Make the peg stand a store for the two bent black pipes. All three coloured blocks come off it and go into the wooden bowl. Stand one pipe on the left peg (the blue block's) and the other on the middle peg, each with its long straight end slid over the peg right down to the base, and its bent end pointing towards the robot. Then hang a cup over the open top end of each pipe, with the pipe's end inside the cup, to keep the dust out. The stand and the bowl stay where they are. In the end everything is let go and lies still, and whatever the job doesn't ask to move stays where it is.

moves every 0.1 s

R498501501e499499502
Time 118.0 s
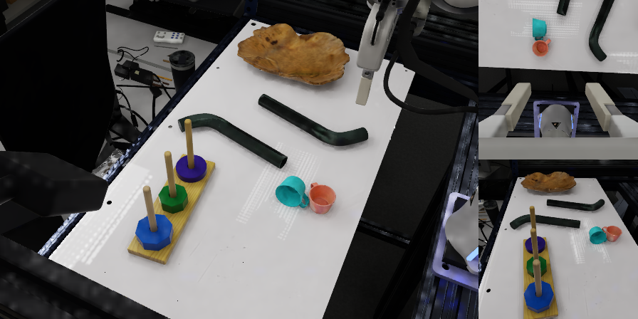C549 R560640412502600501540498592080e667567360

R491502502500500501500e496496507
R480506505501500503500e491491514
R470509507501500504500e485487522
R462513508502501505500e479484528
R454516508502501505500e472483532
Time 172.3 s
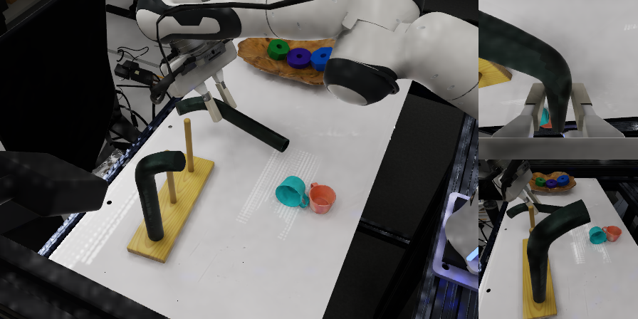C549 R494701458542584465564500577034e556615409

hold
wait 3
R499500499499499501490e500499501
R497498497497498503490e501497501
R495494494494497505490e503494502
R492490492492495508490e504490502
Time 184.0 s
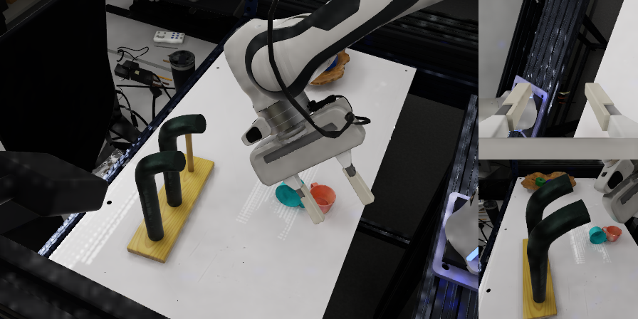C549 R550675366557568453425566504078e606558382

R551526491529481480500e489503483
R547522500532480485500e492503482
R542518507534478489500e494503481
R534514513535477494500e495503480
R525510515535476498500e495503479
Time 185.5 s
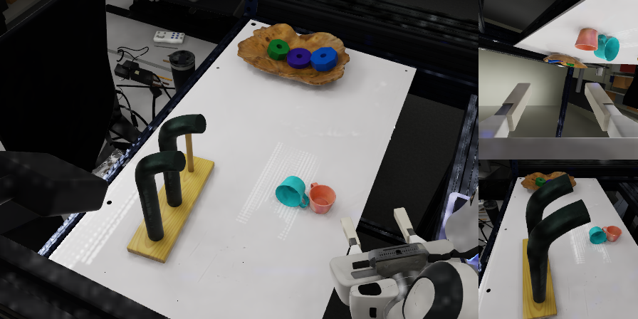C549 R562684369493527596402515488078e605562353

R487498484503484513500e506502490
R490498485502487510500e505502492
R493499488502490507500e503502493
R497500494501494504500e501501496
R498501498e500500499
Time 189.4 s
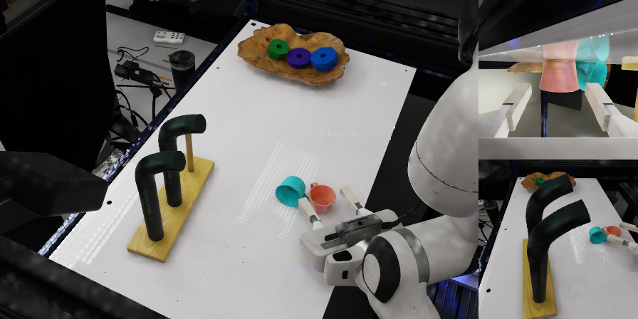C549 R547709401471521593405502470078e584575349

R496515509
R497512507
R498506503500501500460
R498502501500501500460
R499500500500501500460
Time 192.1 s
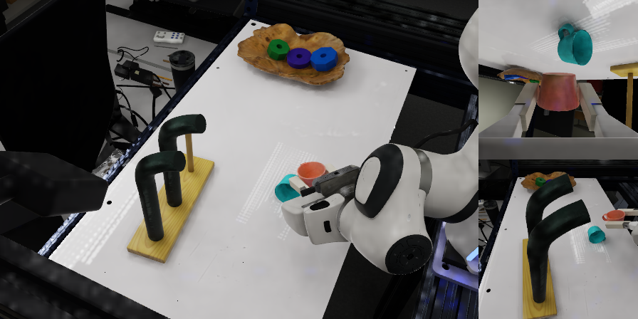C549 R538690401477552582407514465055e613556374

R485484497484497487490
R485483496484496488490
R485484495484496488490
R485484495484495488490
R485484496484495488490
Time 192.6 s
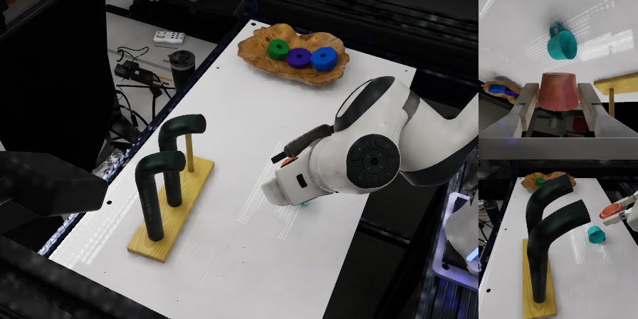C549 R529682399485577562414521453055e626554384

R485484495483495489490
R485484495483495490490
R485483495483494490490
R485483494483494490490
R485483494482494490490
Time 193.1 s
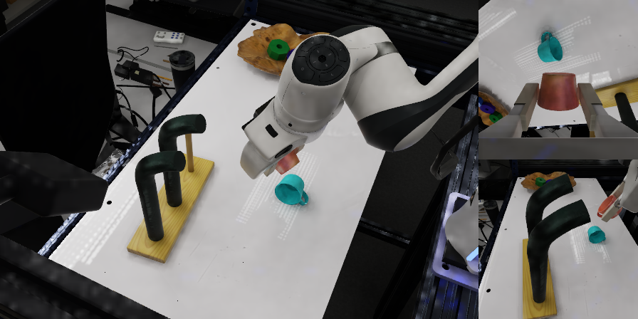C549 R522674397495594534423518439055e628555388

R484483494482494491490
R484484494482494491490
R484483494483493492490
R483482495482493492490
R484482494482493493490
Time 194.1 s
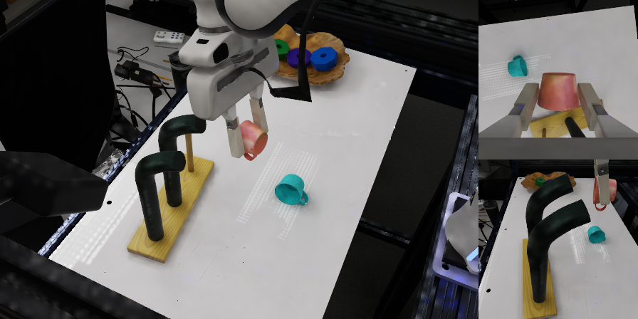C549 R506656392517594471441486420055e603559381

R483481497481493495490
R482482496481493496490
R483482496481494497490
R483480496480495497490
R484481496482496497490
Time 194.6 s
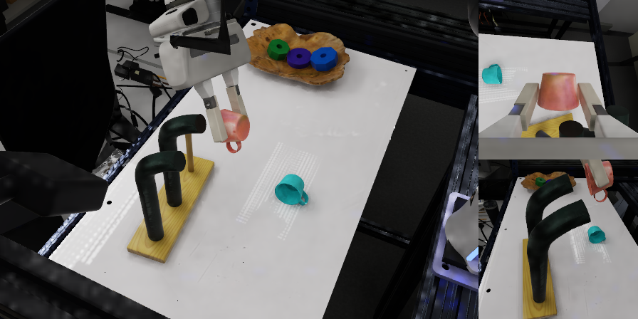C549 R498647390527578444448462423055e584568379

R485485498484496497490
R492491498492497499490
R497495500
R500498499
hold
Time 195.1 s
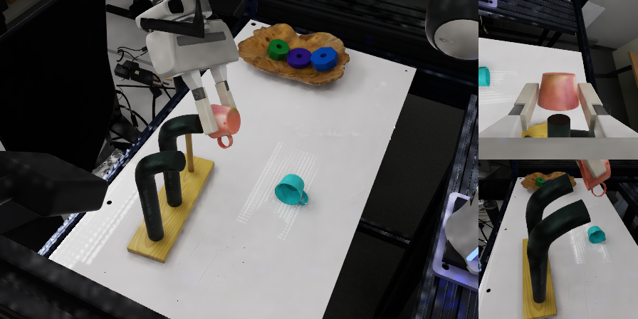C549 R495644389530571437450455426055e576574382

hold
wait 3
R493503502
R485507504
R481509506
R483508505
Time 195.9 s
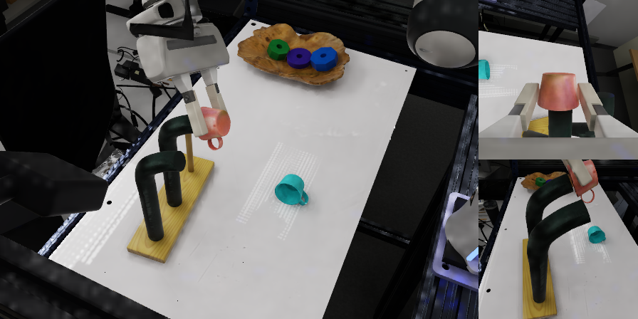C549 R490647391530572437450456426055e572578383

R490502502
R491500501
R491502501
R490504502
R493503502
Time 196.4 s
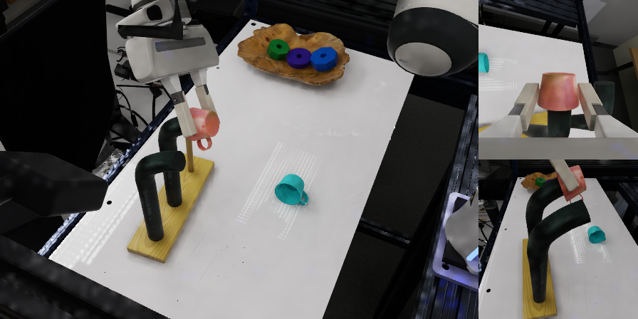C549 R486649392530572437450455426055e568582386

R494501501
R494501501
R493503501
R493503501
R495500500
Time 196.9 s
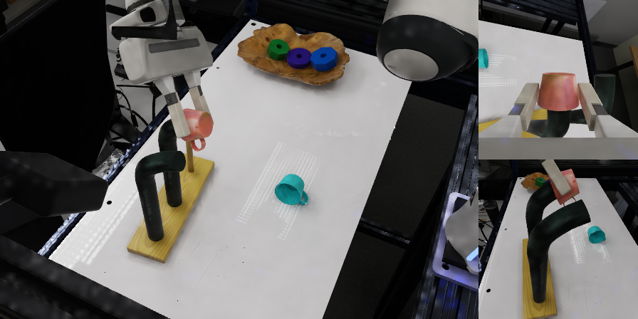C549 R483650394530572437450455426055e565586387

R498499500
hold
hold
R500499499499500500525
R499500499499500500525
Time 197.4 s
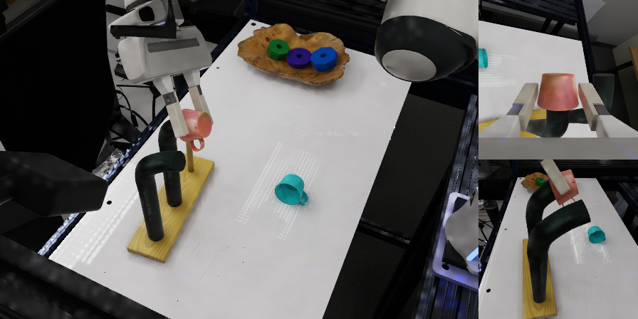C549 R482650393530571437450455426058e565586388

R500500500499500500521
hold
hold
hold
hold
R504491503
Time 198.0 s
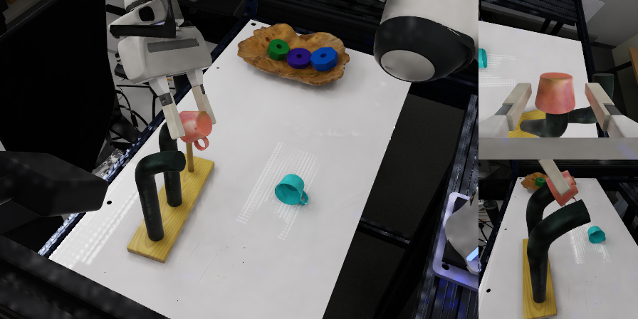C549 R482650393530571436450455426078e565586388

R507483506
R511473510
R512472511
R516475508
R518477506
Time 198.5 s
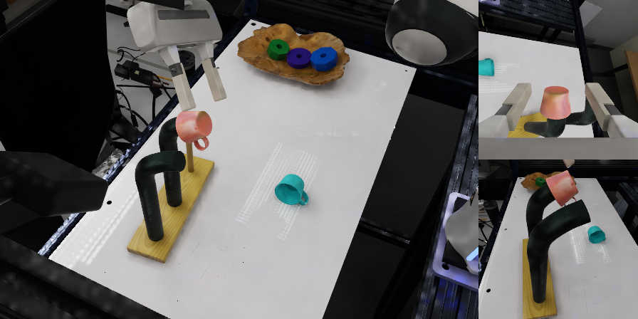C549 R488637397530571436450454426078e570581389

R525487497
R529496490
R532504484
R531504485
R531502487
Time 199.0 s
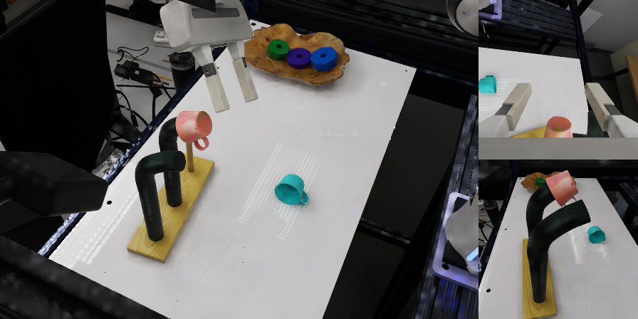C549 R501634392530571436450454426078e582569385

R530502488
R518502493
R515502494
R515503494
R519503491
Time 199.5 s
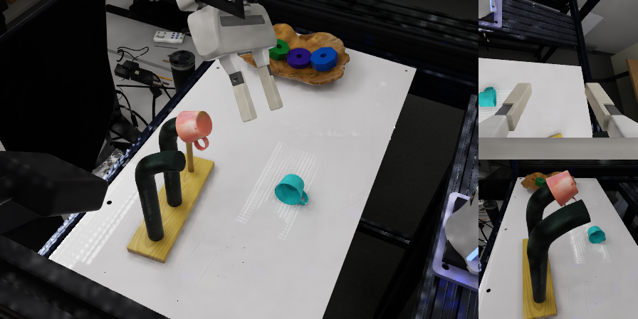C549 R511634387530570436450454426078e594562384

R512501495
R509501497
R508502497
R510502496
R508501497
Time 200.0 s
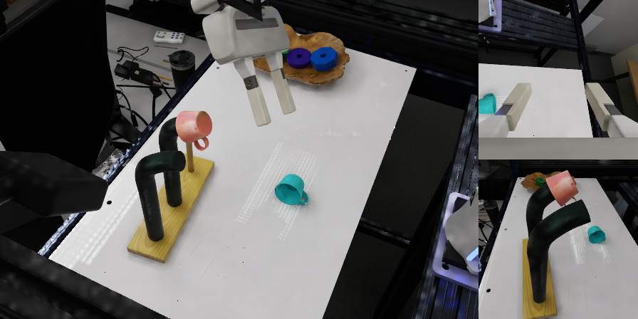C549 R517634384530571436450454426078e601559384

R507502498
R507502497
R508501497
R506501498
R502501500
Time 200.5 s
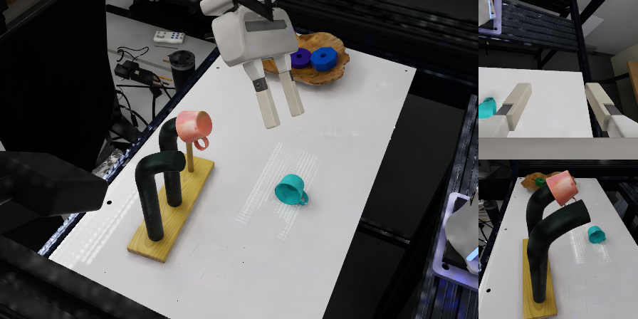C549 R520634383530571436450454426078e605558385

hold
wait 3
R498506502501503499500e499500500
R495519506501511496500e496501501
R492538513501521491500e492503504
R491556521500531487500e487505507
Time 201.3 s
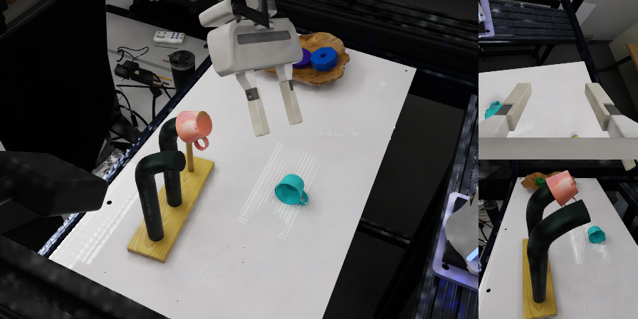C549 R518642386524570433436460434078e604559385

R492568528500539483500e484506510
R498574532500544480500e485507512
R507577535499545477500e486508515
R515576536499545477500e487508518
R522570534499542477500e489508518
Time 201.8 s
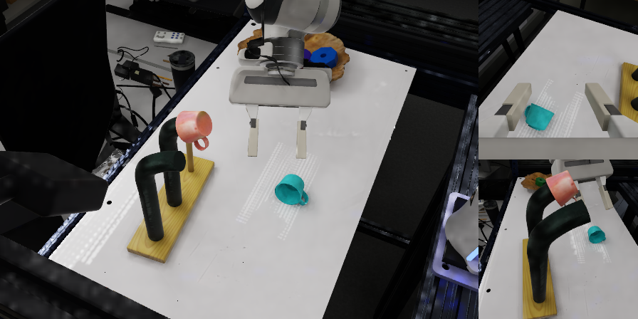C549 R522684406491566426401500511078e595563393

R526559526499536479500e493506516
R523544518498527484500e495505513
R514526511499517491500e497503508
R504508503500507497500e500501502
R498499498
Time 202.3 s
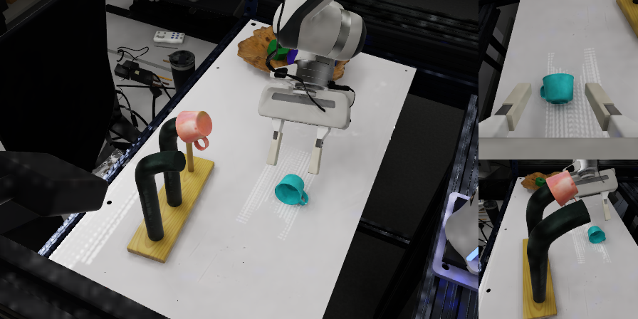C549 R530700413480568429412519544078e593565398

R498499498
R501500500
hold
hold
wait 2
R500507497
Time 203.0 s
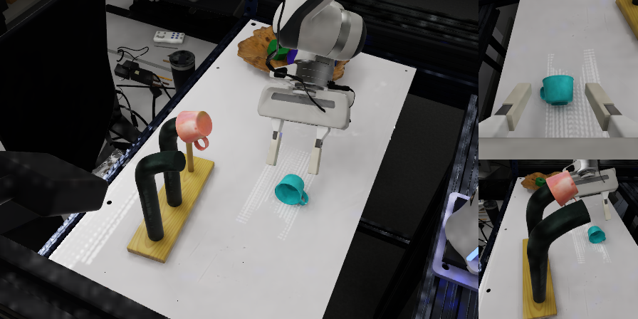C549 R530700412479568430412519544078e593565398

R500514494
R500521492
R499521492
R499520493
R500519493
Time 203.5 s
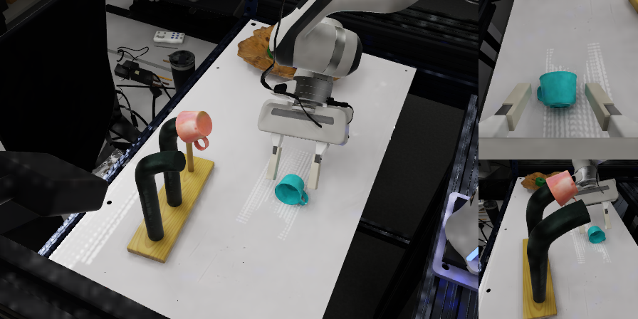C549 R530708409479568429412519544078e588568398

R500517494
R499513495500499500500
R498506498500499500460
R498502500500500500460
R499500500500500500460
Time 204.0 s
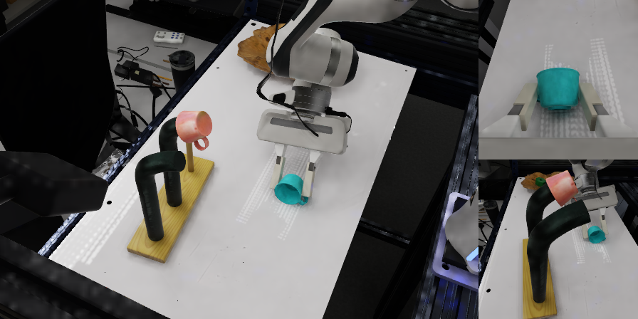C549 R530713407480568429412519544056e584571399

R500501500500500500460
R500501500500500500460
R500501500500500500460
R500493500
R500485500
R501475500
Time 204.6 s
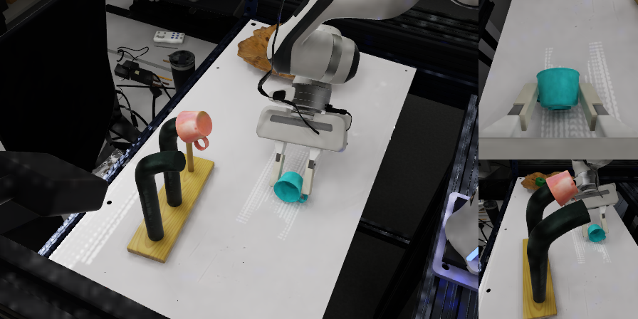C549 R530709407479568429412519544056e587569398

R502471500
R502473499
R502475499
R502486499
R502495500
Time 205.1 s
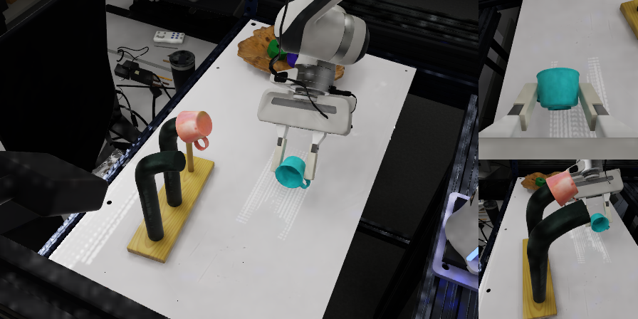C549 R530698407479568429412519544056e596563396

R502502500
hold
hold
hold
hold
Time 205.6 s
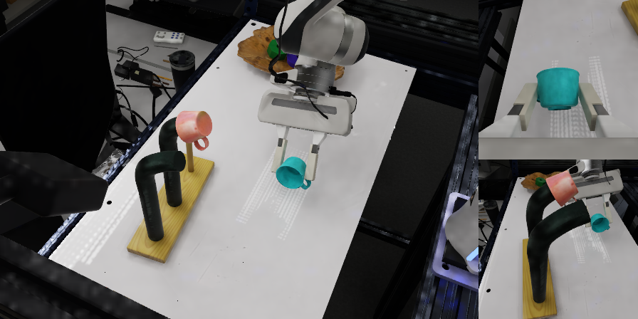C549 R530699407480568429412519544056e596563395

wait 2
R497491497501504498490
R493482494501509496490
R490473490503513494490
R490472489503514493490
R489472489503514493490
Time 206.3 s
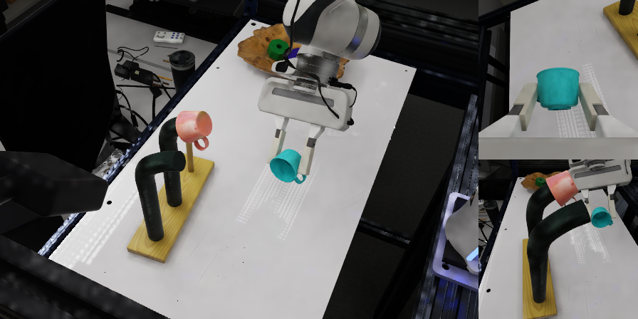C549 R526688403473572435424526560056e609558391

R488472489503514493490
R489473489503515492490
R489473487503515492490
R488473487503515493490
R487473488504515493490
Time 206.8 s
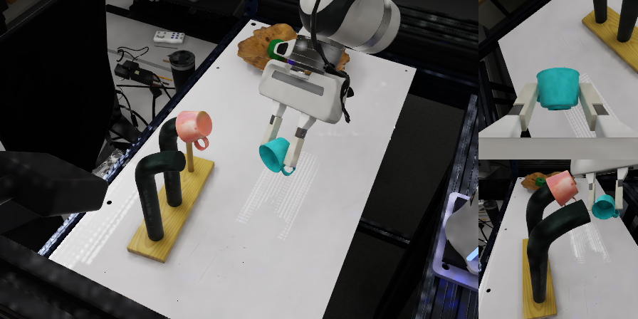C549 R520674398468577445445532577056e625555386

R486474487504515492490
R486474487503514492490
R485475487503514492490
R485476488503515493490
R484476486504515493490
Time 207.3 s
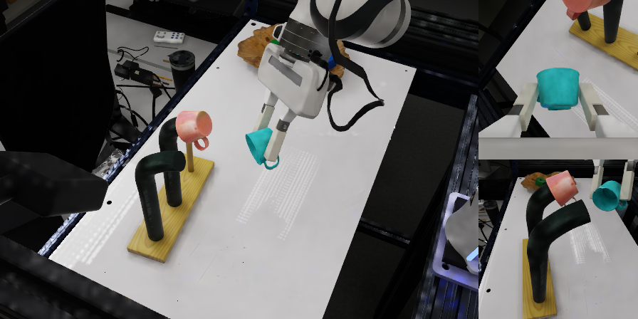C549 R511659391466585459475534591056e635555381

R484477485503515493490
R482478484503515492490
R481479484503515492490
R480482483504515492490
R479484482503515492490
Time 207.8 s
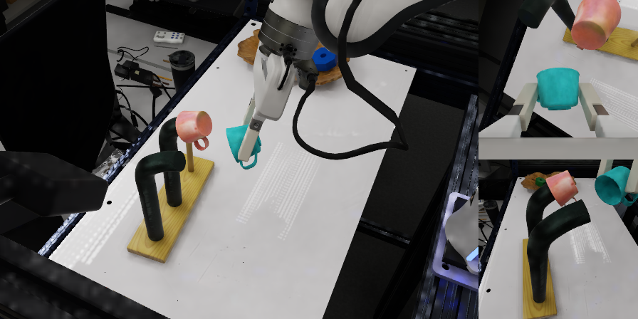C549 R502648382468591472505531595056e635555376

R477487481503515492490
R478489482503513493490
R485494489502508495490
R488498491501507496490
R489499492501508496490
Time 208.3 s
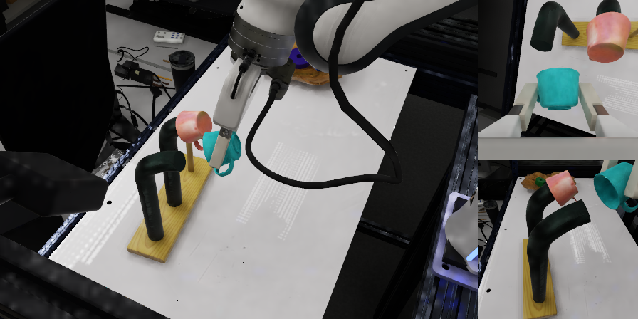C549 R494644375473594480526527593056e628554375

R487499488502507496490
R489499490502505497490
R493499497501503498490
R494500496501503499490
R495501495500503498490
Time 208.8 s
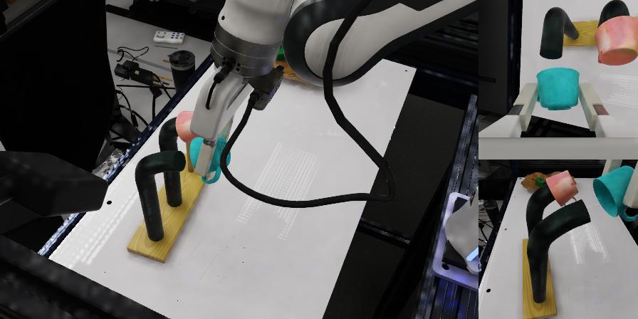C549 R490644371475596484535524591056e623555375

R493501494501503498490
R493501495501503498490
R493501496501504499490
R496501497
R497501499
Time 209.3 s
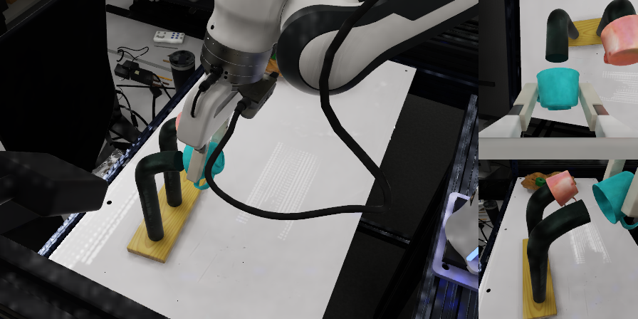C549 R488644369477596486540522589056e620555375

hold
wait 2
R491504502500500499490
R484507504501501499490
R480509505
R483507504
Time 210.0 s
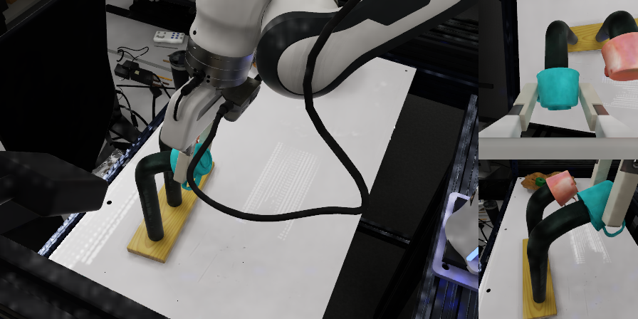C549 R482647371478597487541521589056e614556377

R491503502
R492503502
R491503502
R490504502
R492503502
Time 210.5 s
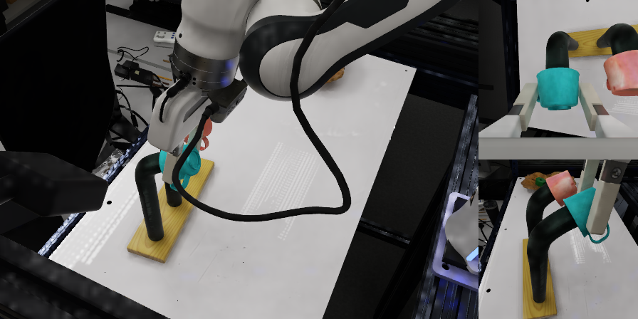C549 R478649372478597487541521589056e609557378

R494502501
R494502501
R493503502
R493504502
R495502502
